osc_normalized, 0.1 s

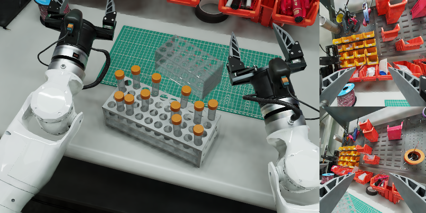R 634 -62 213, 87 40 28, 39 -91 12, 81. L 688 308 207, 98 3 19, 6 -99 -15, 81. Camera 13 0 765, 58 13 -80, 21 -98 0

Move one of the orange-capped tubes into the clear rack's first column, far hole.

[-0.004, 0.017, -0.005, -0.026, 0.055, 0.001, -0.04, -0.033, -0.012, -0.006, 0.000, 0.026, -0.040, -0.02]
